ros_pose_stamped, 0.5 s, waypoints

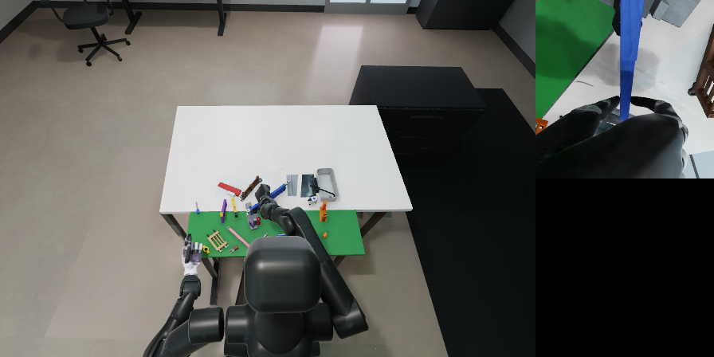R 587 6 64, 34 -38 -86, 77 64 3, 12, tips 3 95 165, 2 129 183, -10 96 122, -27 101 119, -48 106 117. L 358 342 171, 71 -14 70, 70 29 -65, 19, tips -4 104 163, -3 145 171, 7 110 114, 24 113 115, 42 111 114. Camera -88 40 1249, 56 -3 -83, -4 -100 1
right_pose: {position: {x: 0.5874, y: 0.0056, z: 0.0640}, orientation: {x: 0.415, y: 0.871, z: -0.100, w: 0.244}}
right_gripper: {position: 0.0118}
right_thumb: {thumb_x: 0.0025, thumb_y: 0.0953, thumb_z: 0.1647}
right_index: {index_x: 0.0015, index_y: 0.1290, index_z: 0.1834}
right_middle: {middle_x: -0.0104, middle_y: 0.0959, middle_z: 0.1216}
right_ring: {ring_x: -0.0273, ring_y: 0.1012, ring_z: 0.1193}
right_little: {little_x: -0.0478, little_y: 0.1059, little_z: 0.1175}
left_pose: {position: {x: 0.3581, y: 0.3423, z: 0.1709}, orientation: {x: -0.178, y: 0.347, z: -0.567, w: 0.725}}
left_gripper: {position: 0.0194}
left_thumb: {thumb_x: -0.0044, thumb_y: 0.1042, thumb_z: 0.1630}
left_index: {index_x: -0.0030, index_y: 0.1447, index_z: 0.1712}
left_middle: {middle_x: 0.0066, middle_y: 0.1097, middle_z: 0.1142}
left_ring: {ring_x: 0.0243, ring_y: 0.1125, ring_z: 0.1154}
left_little: {little_x: 0.0423, little_y: 0.1106, little_z: 0.1136}

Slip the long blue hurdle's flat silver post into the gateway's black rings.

right_pose: {position: {x: 0.5872, y: 0.0077, z: 0.0597}, orientation: {x: 0.410, y: 0.873, z: -0.100, w: 0.246}}
right_gripper: {position: 0.0000}
right_thumb: {thumb_x: 0.0025, thumb_y: 0.0948, thumb_z: 0.1650}
right_index: {index_x: 0.0015, index_y: 0.1286, index_z: 0.1833}
left_pose: {position: {x: 0.3582, y: 0.3422, z: 0.1709}, orientation: {x: -0.177, y: 0.352, z: -0.567, w: 0.723}}
left_gripper: {position: 0.0246}
left_thumb: {thumb_x: -0.0043, thumb_y: 0.1051, thumb_z: 0.1627}
left_index: {index_x: -0.0029, index_y: 0.1438, index_z: 0.1709}
